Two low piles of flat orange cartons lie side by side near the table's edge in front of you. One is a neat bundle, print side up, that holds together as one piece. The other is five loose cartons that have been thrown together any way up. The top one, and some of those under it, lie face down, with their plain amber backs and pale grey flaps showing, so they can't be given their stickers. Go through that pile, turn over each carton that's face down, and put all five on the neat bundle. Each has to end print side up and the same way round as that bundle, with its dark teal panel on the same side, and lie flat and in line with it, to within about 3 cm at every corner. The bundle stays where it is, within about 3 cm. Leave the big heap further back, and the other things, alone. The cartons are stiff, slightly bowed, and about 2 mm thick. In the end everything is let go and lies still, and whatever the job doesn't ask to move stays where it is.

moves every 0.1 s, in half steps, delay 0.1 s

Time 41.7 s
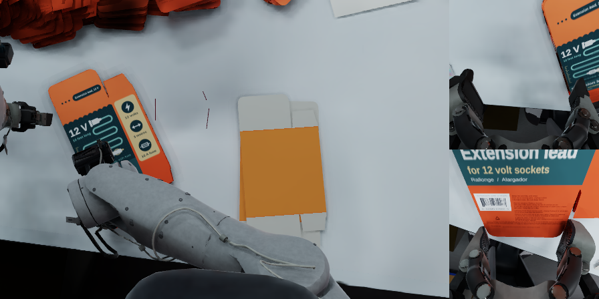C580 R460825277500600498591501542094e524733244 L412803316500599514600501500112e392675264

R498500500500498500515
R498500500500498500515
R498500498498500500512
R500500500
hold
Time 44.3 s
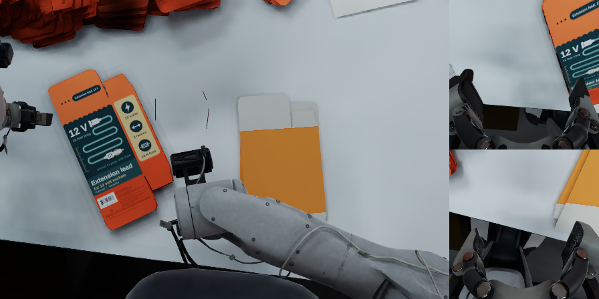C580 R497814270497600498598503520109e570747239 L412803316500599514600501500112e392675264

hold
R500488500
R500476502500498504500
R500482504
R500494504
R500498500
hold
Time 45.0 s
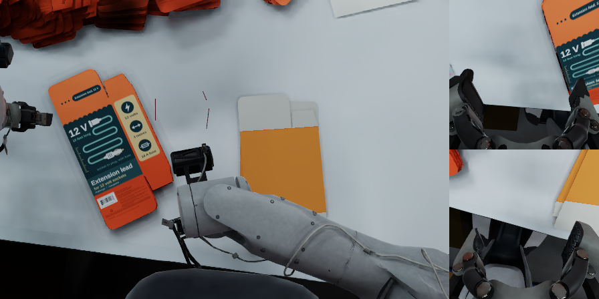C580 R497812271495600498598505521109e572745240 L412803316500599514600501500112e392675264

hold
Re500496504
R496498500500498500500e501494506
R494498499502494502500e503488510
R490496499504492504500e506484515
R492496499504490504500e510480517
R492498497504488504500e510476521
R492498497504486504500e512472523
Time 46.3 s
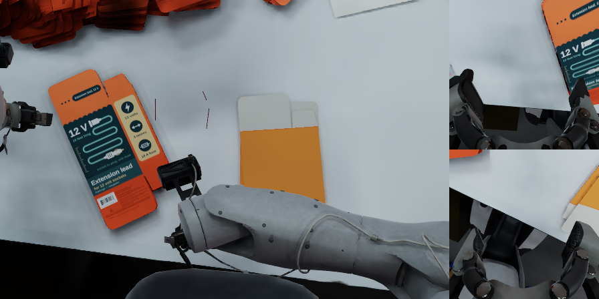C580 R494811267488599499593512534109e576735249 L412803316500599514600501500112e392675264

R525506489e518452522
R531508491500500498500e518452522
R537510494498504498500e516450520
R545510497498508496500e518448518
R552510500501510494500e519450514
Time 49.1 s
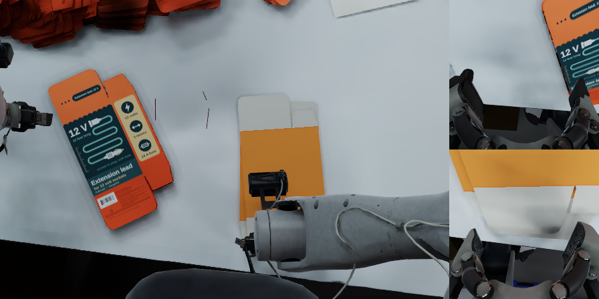C580 R527828262499600500600501506112e582707259 L412803316500599514600501500112e392675264

R500508500e483494506
R500504502e485490506
R502500504500500498470
R502500504500500500470
R500500502500500500479
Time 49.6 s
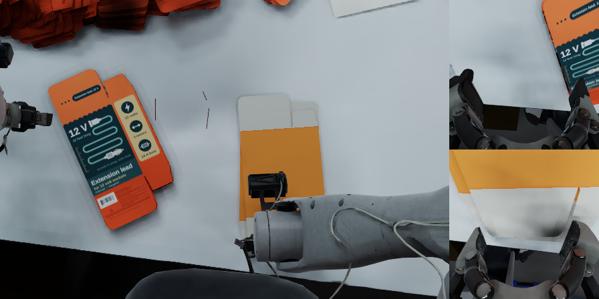C580 R527830262499600499600501506098e580707260 L412803316500599514600501500112e392675264

R500500502502500500490
R500500502502500500490
R500500498500500500490
hold
hold
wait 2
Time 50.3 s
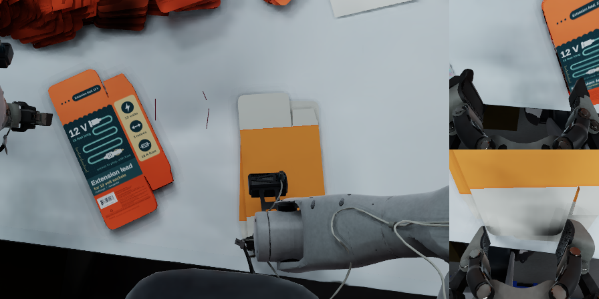C580 R527830262499600500600501506092e580707260 L412803316500599514600501500112e392675264

hold
R500488500 L511488495494496495500
R500476500 L523478490491492491500
R495448508507494507490 L548454485482484482500
R491424513515488512490e520428500 L567438475471478473500
R482436520526480523490e527434495 L577426476469474471500
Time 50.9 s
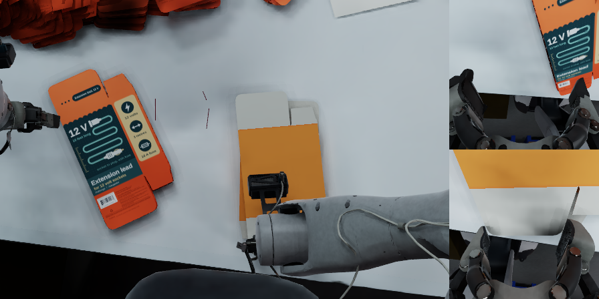C580 R526823262496600503600504508092e583703259 L419797311508600502599491509112e391673263

R481458524533472530490 L577422478469472471500
R486474515535470532490 L579422474467472468500e482502484
R486478515535470532490 L577422474467472468500e480508484
R485480512533470532490 L579424472467472468500
R484480516535472530490 L581426473467474468500
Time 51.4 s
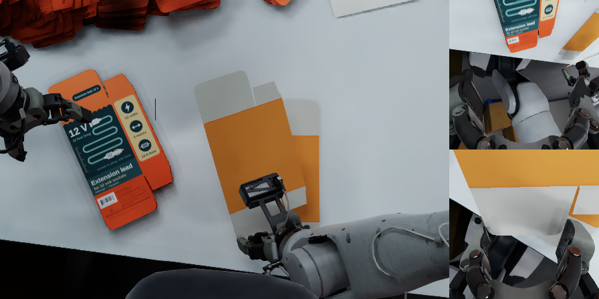C580 R519813267464589527589524538092e590694256 L440777303538590477588473539112e388672260

R486482517535472530490 L579426472467472468500
R485484512535470532490 L580426470465472468500
R488486517535472532490 L582428465463472468500
R488486517533472530490 L582430463463472468500e476528483
R488486517535470530490 L582432463463472468500e474530481
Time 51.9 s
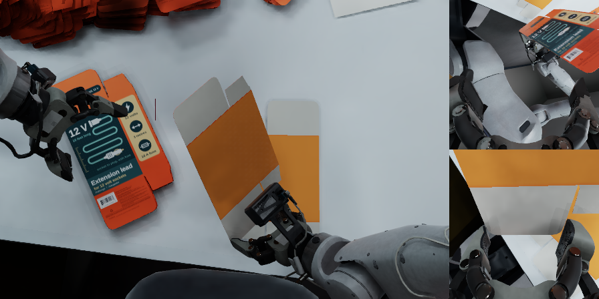C580 R513806271431562538565530570092e594698254 L461758295568565466565468569112e385674258

R486486519537470530490 L584432465463472466500
R484488516535470530490 L582434463463474466500
R480488516535470532490 L583438461461472466500
R480488516535470532490 L583440461461472466500
R480486516535470530490 L581442458461474468500
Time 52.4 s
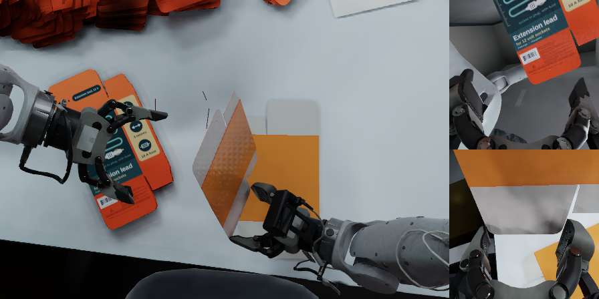C580 R508800275408525530535519592092e591709254 L483740286592528472534480592112e381679254

R480488514531474526490 L570450463467478472500
R482492514528478523490 L560458466472482477500
R487496509518484516490 L539472478482488484500
R489500505511490509490 L524482482487494491500e496516498
R494498501504496504490e505514490 L511492493494496495500e496512496
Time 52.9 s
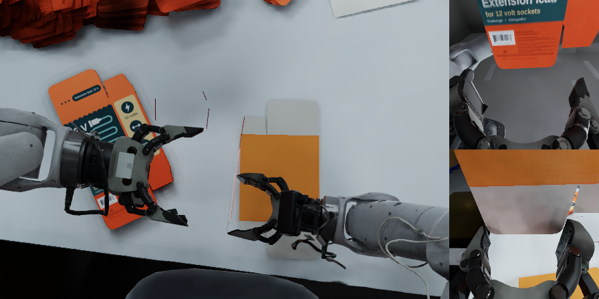C580 R504797278401500514514501599092e584721253 L498729279599503485515498599112e380682254

Re511506491 L504496498
R502498504
hold
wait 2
L512502497
L525502495500500502500
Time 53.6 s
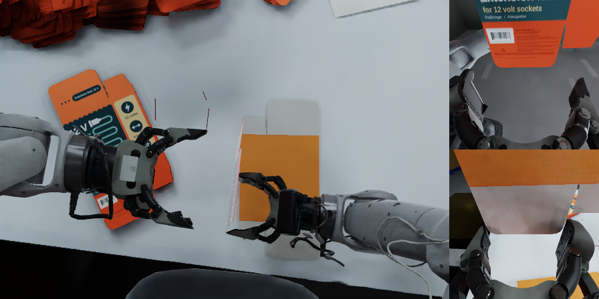C580 R504797278401499513513501599092e585722252 L499728279599501486514500599112e380684254

L537502490500500504500
L545502489500500504500
L539502488
L531502489
L519502494
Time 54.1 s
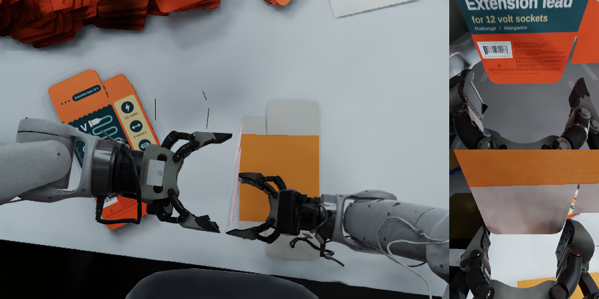C580 R504797278401499513513501599092e585722252 L508729278599503487513500599112e384683259

L513500495
L506500499
hold
L500502500502500502467
L500502500502500502467
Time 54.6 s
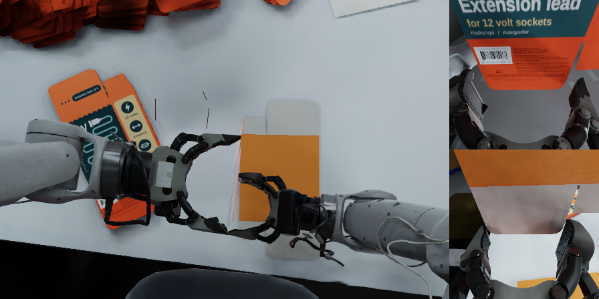C580 R504797278401499513513501599092e585722252 L510729277599503486514500599107e386683260

L500498498500500500478
L500500500500500500485
L500500500500500500485
L500500500500500500485
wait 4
R502502500500500498517
R502502500500500498517
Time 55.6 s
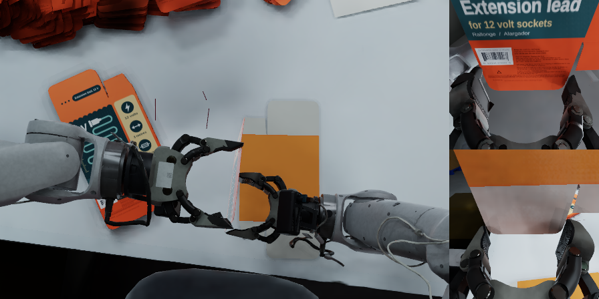C580 R504797278401499513513501599092e585722252 L510729277599504486514500599095e386683260

R500500500500500500513
hold
hold
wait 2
R518500498
R537500496
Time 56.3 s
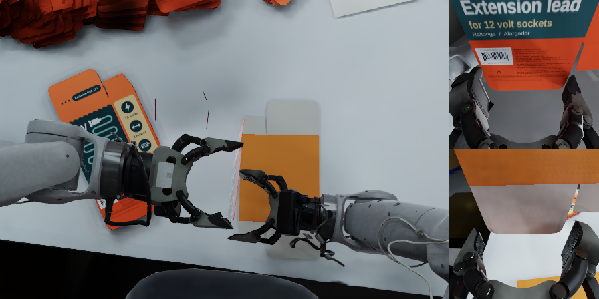C580 R504797278401499513513501599107e586721252 L510729277599504486514500599095e386683260

R561510491482516484505 L492510499503504506490
R574514488465532470505e587432475 L484522498509506513490
R564508481457540465500e590416471 L465548504520514524490
R550504487455542465500 L451568503526520535490
R536502484455540465500 L443578510530522541490
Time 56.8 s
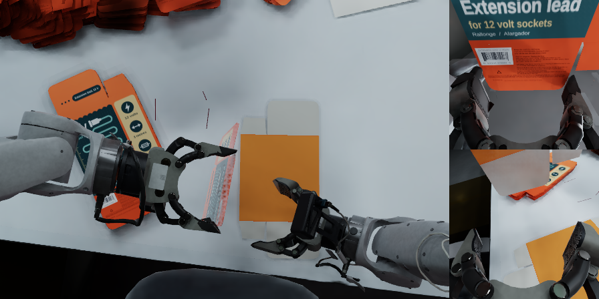C580 R518801275409526531537519591112e599710248 L506736275596518479523493597095e385681260

R532504483455540465500 L441580506532524542490
R524506482455540465500 L441584508534524542490e502494500
R520508482455540465500 L441588504532526542490e506498505
R512510483455538467500 L443588506530524541490
R508514485455538467500 L441594504530526543490
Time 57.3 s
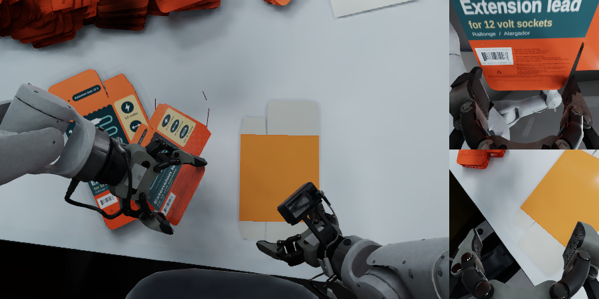C580 R527807271440569540575531558112e605695246 L491758276575559470549481585095e386678260

R502516484457538465500 L441598502532526542490
R496518483457536465500 L441602502532526542490
R492522481455536467500 L442608498530526543490
R494526485457538467500 L442614496528526543490
R491524491463532472500 L444614494526526539490e543534535
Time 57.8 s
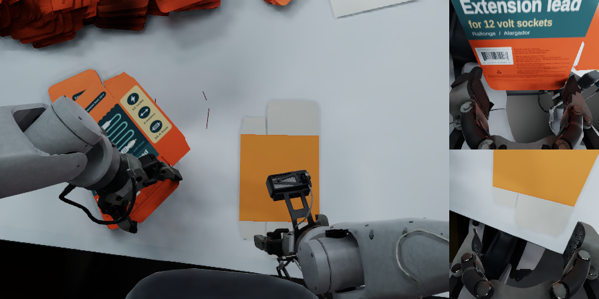C580 R530812267477595523597519518112e599694251 L477782277544587477572482567095e393676265

R489522491468526476500 L444612494526524537490e543546533
R494514497480518484500 L452606495522520535490
R494510497489510491500e451486525 L456600493521520532490
R496504500494504495500e457472522 L464590496517516526490
R501500506 L470584495512512519490
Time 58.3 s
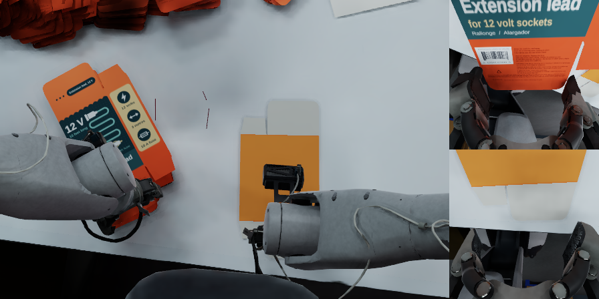C580 R530817264499600500600501494112e586698258 L463811277507600495588496547095e406687274

R502498504 L484568498507508511490e521554506
Re481480508 L492554497502504504490e510548499
Re475476509 L498534500
R504500502 L500522500
L500510502
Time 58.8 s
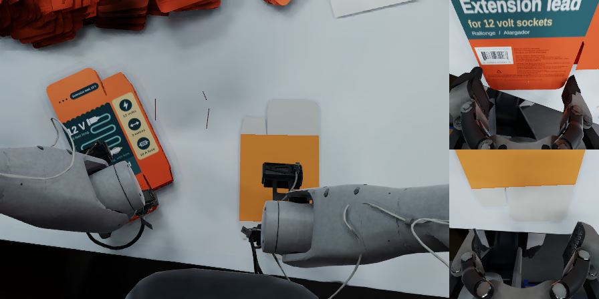C580 R530817264500600501600500495112e582694260 L460824276500600499591500542095e411697276

L500504502
hold
hold
hold
hold
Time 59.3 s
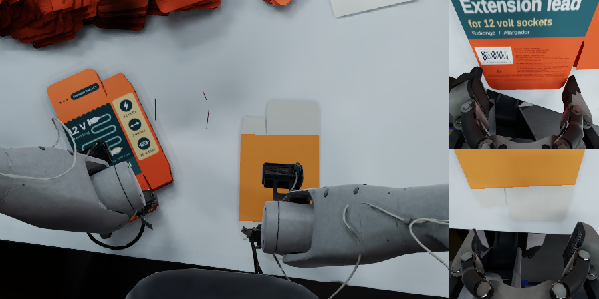C580 R530817264500600501600500494112e581694261 L460825276500600499591500542095e412698276

hold
hold
R507512495 L500500500500500500514
R513526489 L500500500500500500513
R524546480500496498500 L500492500500500500512
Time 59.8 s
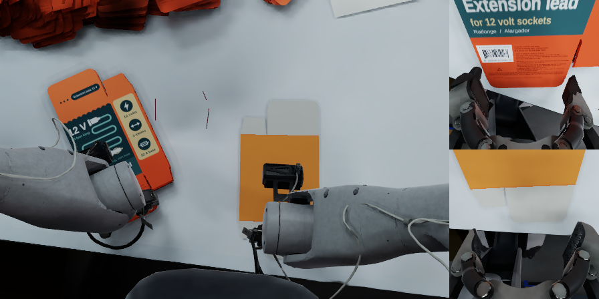C580 R530819264500600501600500495112e581694261 L460825277500600499591500542100e411697276

R531556477e486528502 L500482500
R524552480498498496500e483526504 L500460500500500500505
R517540490 L500442500
R506526497 L502436502
R502516498 L500440502
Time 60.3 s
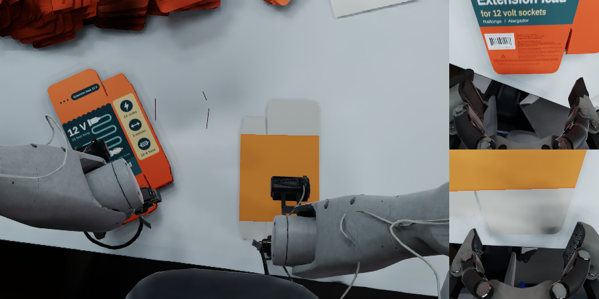C580 R535829260501600501600499496112e579700261 L460817276500600499591500542111e409693276

R500506500 L500456502
L500470500
R500502500500498500470 L500486500
R500502500500498500470 L500496500
R500502500500500500479 L498498498
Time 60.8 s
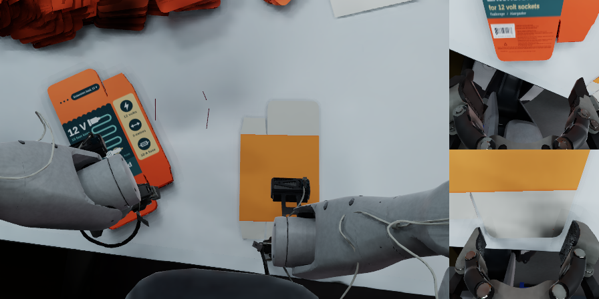C580 R535830260501600501600499497097e579701261 L460809277501600499591500542111e406687274

R506502501500500498490
R506502501500500498490
R506502501500500498490
R506502501
R506502501
R506502501
R506502501
R506502501
R506502501
R506502501
R506502501
R506502501
R506502501
R506502501
R506502501
R506502501
R506492501 L500490504504504496500
R506480501 L499478508511510491500
R498446504505496507490 L498452514520522480500
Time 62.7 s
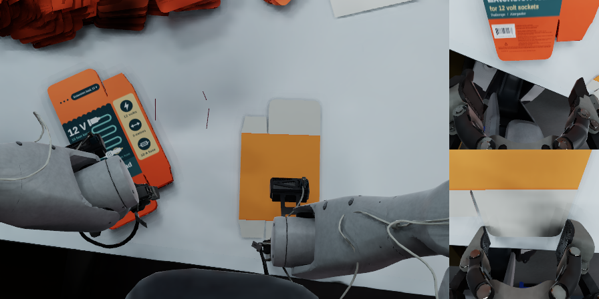C580 R535830260502600501600498497092e579700261 L460808277502600502592497540111e403685273

R489420509511492513490 L496432516527532473500
R478424518523482525490 L494420519533536469500
R469440523533474534490 L494416519534538467500
R474454513531472533490 L496416520534538467500
R474458515531472533490 L498416522535536470500e414488388
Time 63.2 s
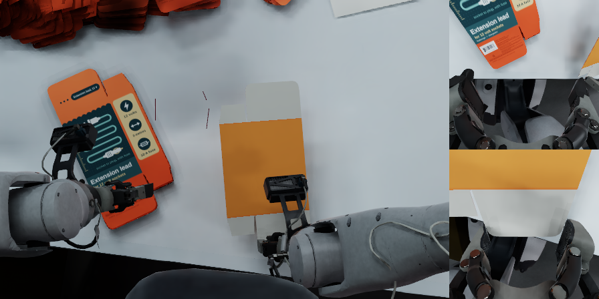C580 R529814263480596517597517515092e588689258 L460790282532592523594466504111e385675257

R474462517533474534490 L504418521535536470500e420510383
R476464516533474534490 L510418521534536465500
R476468514531472533490 L514418522534536467500
R476472516531474533490 L515420526536534468500
R476478522533474534490 L525422525536536468500
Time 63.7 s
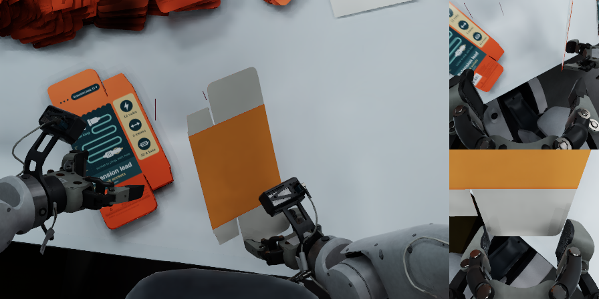C580 R520804268444576534580538547092e595687254 L464768286567568530574446459111e369677233

R476484518533474534490 L528426523535536470500
R476488518533474534490 L538430522537536470500
R476492516531472533490 L548434519535536470500
R476496518533472534490 L565442509533540471500
R472498519533472534490 L576446504533542471500
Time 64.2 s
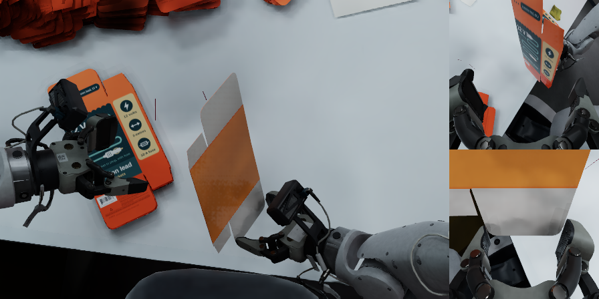C580 R512798272415541533550540577092e595698253 L475747291592534521536449422111e370679236

R470500517533472534490 L584446503533542471500
R468500517533472534490 L586446505533540471500
R472502513527476527490 L578454504529534475500e555524572
R475502511524480523490 L566462503524528478500e548528557
R483500508516486516490 L544474503516520484500
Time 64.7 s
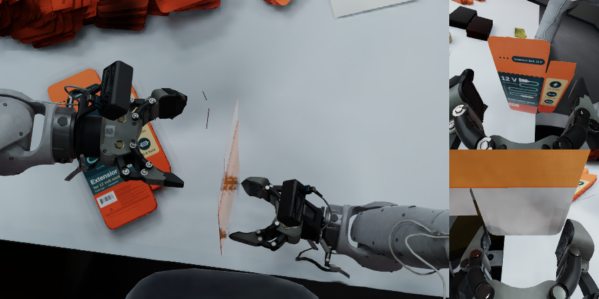C580 R506796276402507518519526595092e588714254 L495733292600507494496471404111e384677258

R487504505511492511490 L528486503511512491500
R494502503506496505490e503522488 L512496501504506496500
R496502500e511510491 L504500500
R504498504
hold
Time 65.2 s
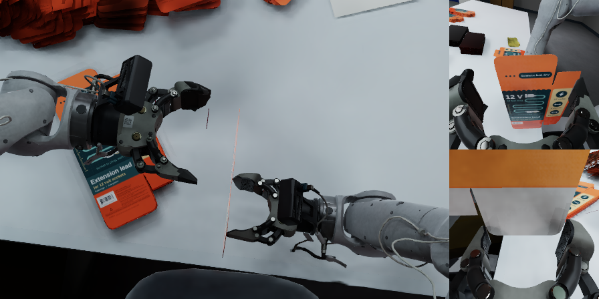C580 R504796277401500513512521597092e586721253 L500729293599501486487478403111e389680263

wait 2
L516502498500498502500
L535502496500496502500
L545500489500496500500
L549498489
L535500490
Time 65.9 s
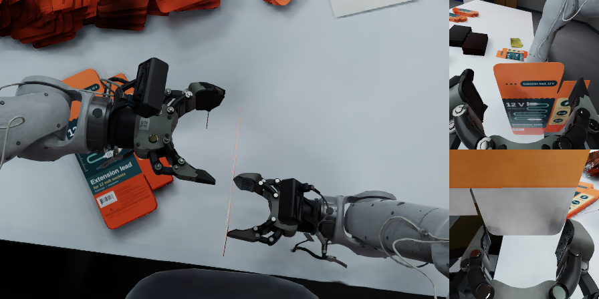C580 R504796277401500513513521597091e586721253 L507730292599501489490478403111e392680265

L521500492
L506502497
L502502496
L500502498500500500468
L500502498500500500468
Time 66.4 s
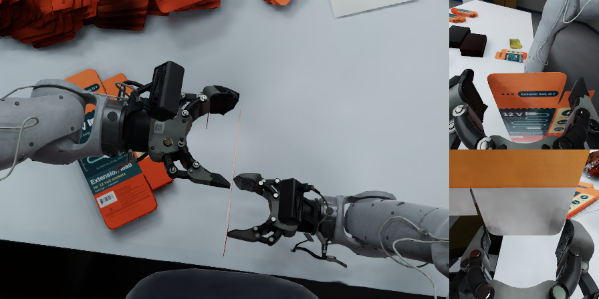C580 R504796277401500513513521597091e586721253 L510730291599501489490478403106e394680267

L502500500500500500478
L502500500500500500486
L500500500500500500486
L500500500500500500486
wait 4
R498500500500500500517
R498500500500500500517
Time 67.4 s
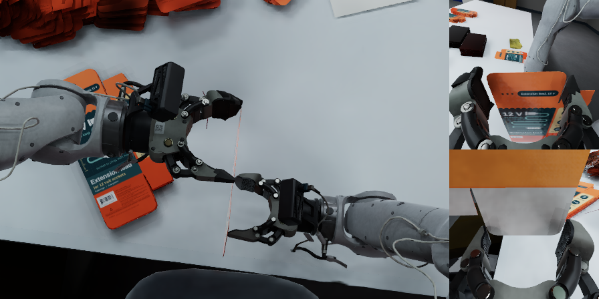C580 R504796277401500513513521597093e586721253 L510730291599501489489478403094e394680267

R500500500500500500514
hold
hold
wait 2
R518500498
R535500496
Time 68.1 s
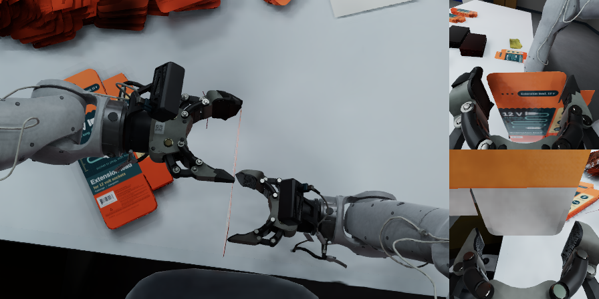C580 R504796277401500513512521597108e587720252 L510730291599501489489478403094e394680267

R559506490484514484505 L491510507495494506490
R574508488469528469505e585426475 L481520512491488509490
R568500485462534462500e588406471 L457540526480478518490
R553494490460536461500 L442558536471470525490
R538492486460536461500 L431568543469464529490
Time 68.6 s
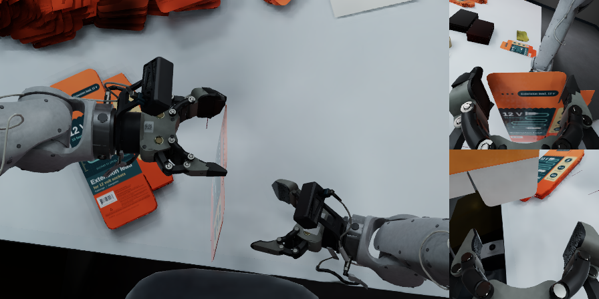C580 R517799274408527528537536586112e600707248 L505736295599511500504467406094e390679264

R532494485462536460500 L429570541467464529490e460498461
R524496484460534461500 L427570540467462529490e464500462
R522500486460534461500 L427568542467462529490
R516502486462532462500 L429568541467464529490
R508504485462532462500 L429570543469464529490
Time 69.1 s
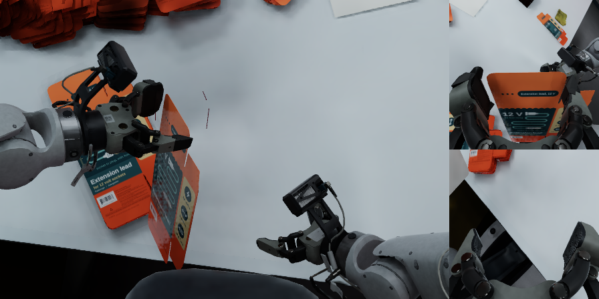C580 R526801271435566537573541555112e605689246 L488754306590538523541449425094e383677256

R503508486462532462500 L427572542469464531490
R500510486462530462500 L427574544467462531490e500506502
R495512487462530462500 L429572545467464529490e507510511
R493516489462530464500 L431574543467464529490
R493514493467526468500 L429576545469464531490
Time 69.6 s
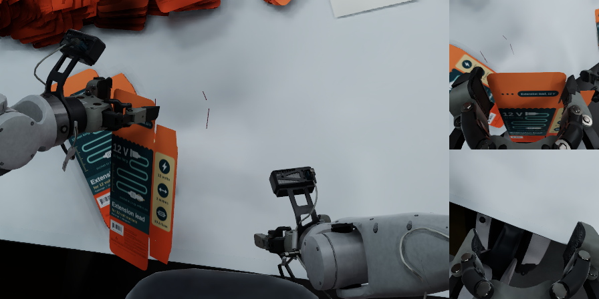C580 R530806266480596517598518511112e595685253 L467775318562571533578448466094e384677257

R494514497473522473500 L431576543469464531490
R494510499484516482500 L429580545469464531490
R496508502491510489500e451490521 L431580545469464529490e548536543
R498504500494504495500e458478516 L429582545469464529490e554550544
R503500508 L433584543467464529490
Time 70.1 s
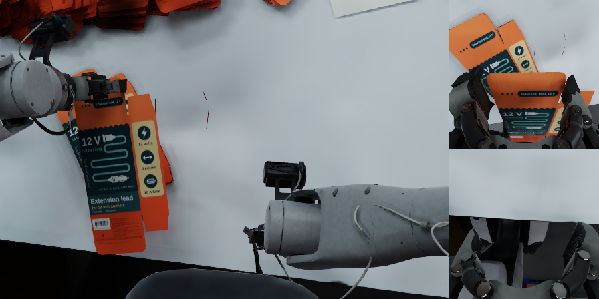C580 R529808263499600500600501494112e584687259 L448795328529593523595469509094e396682268

R503500506 L437584540471466527490
L442580538473470525490
Re479482506 L449576529478474522490
Re475478505 L459572528484478520490
R504498504 L474564513491488511490
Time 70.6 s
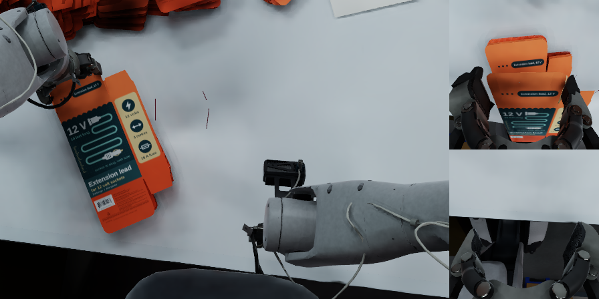C580 R530808264499600500600501494112e580684260 L434815337504600503592495539093e414698277

L489554507498496504490
L494536499
L500522500
Re481486504 L500510502
Re483488504
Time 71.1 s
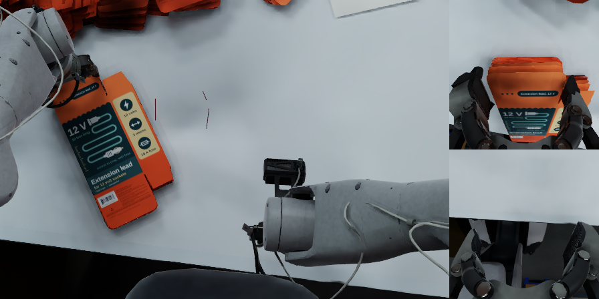C580 R530808264499600500600501494112e579683261 L431825338500600500590500543093e423711276

hold
hold
hold
hold
L502500500500500500515
L502500500500500500515
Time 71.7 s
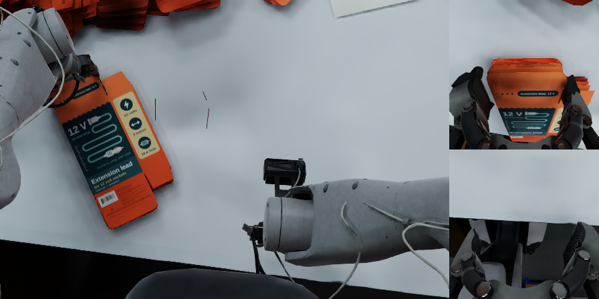C580 R530808264500600500600501494112e577681261 L431825338500600500590500543093e424712276

L500500500500500500512
hold
hold
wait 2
L500492500
L500482500
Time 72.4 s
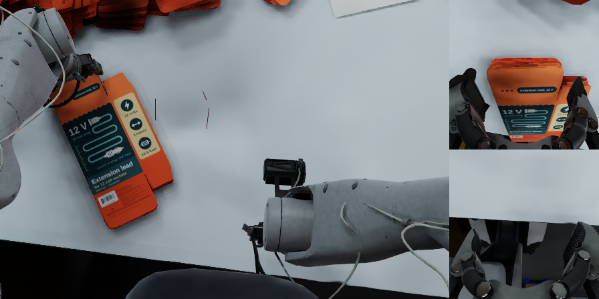C580 R530808264499600500600501494112e577681261 L432825338500600500590500543107e423711276

L500460502500500500505
L500442502500500500505
L500436504
L500438502
L500456502
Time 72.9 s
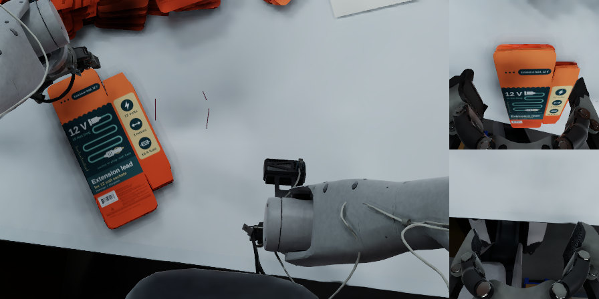C580 R530808264499600500600501494112e577681261 L432815338501600500590500543111e418701278

L498472502
L498488500
L498496500
hold
hold
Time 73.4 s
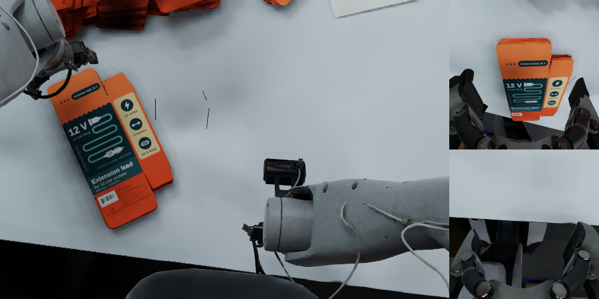C580 R530808264499600500600501494112e577681261 L432809338501600500590499543111e415696278

hold
hold
hold
hold
hold
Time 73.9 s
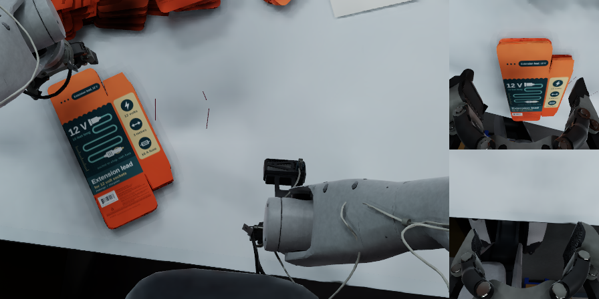C580 R530808264499600500600501494112e577681261 L432809338501600500590499543111e415695278

hold
hold
hold
hold
hold
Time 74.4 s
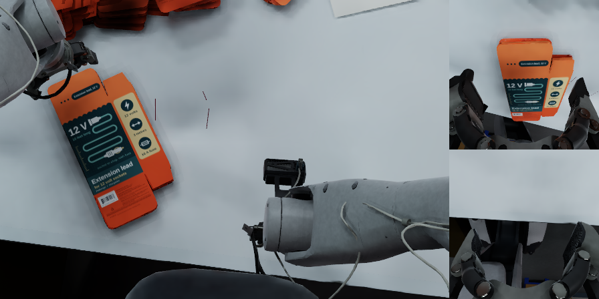C580 R530808264499600500600501494112e577681261 L431809338500600500590500543111e415695278

done
